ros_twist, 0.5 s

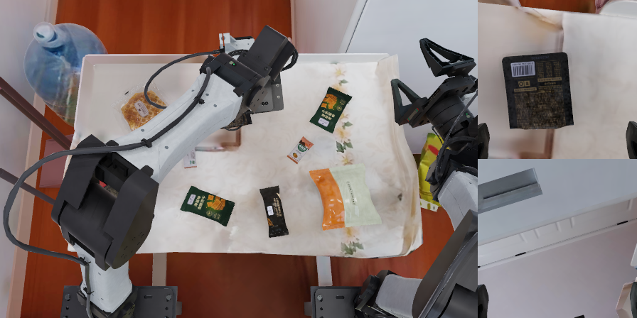R 392 -286 196, 91 40 -11, -20 19 -96, 97. L 385 7 98, 42 4 -90, 11 -99 1, 97. Camera 1 1 864, 32 1 -95, 0 -100 -1

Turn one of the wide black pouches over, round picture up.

right_twist: {linear: {x: 0.000, y: 0.000, z: 0.000}, angular: {x: 0.00, y: 0.00, z: 0.00}}
right_gripper: {position: 0.098}
left_twist: {linear: {x: 0.003, y: 0.014, z: -0.019}, angular: {x: 0.02, y: 0.02, z: 0.07}}
left_gripper: {position: 0.098}
